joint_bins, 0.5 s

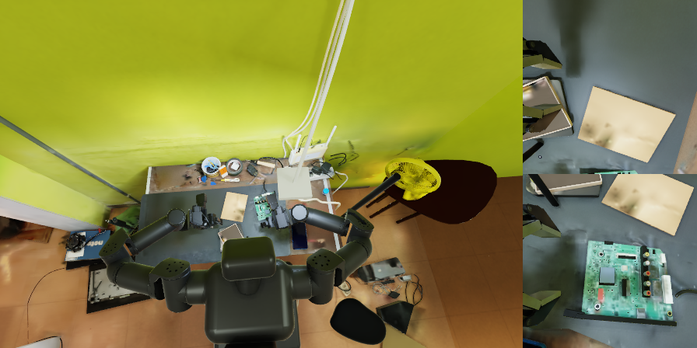R joints -46 -52 77 -118 -126 35 -62, 285 -99 61, 8 21 -97, 25 -95 -19, 72. L joints -42 69 -72 -118 138 30 54, 294 187 69, 3 -28 -96, 12 -95 28, 49. Camera 13 -34 1352, 40 -2 -92, -5 -100 1

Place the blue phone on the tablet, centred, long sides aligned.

135 110 127 116 136 120 129 186 116 118 128 147 131 153 132 116
